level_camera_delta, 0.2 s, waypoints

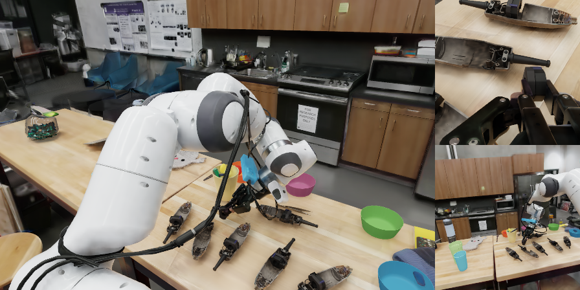R 6 624 795, -77 64 1, 3 2 100, 20. Camera 676, -2 43 90, 100 4 0

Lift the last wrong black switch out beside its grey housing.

R504517506502500499480
